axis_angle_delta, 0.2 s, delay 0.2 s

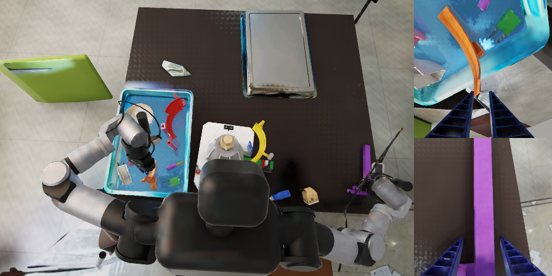R 257 -685 29, 42 -19 -89, -15 -98 14, 51. L 229 297 181, -26 -5 -96, -48 -86 18, 23. Camera -47 22 1341, 35 2 -94, 4 -100 -1

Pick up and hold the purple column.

right position: -1.6 0.8 2.8; rotation: -0.11 0.84 0.53 0.3; gripper: 5.2
left gripper: 2.2
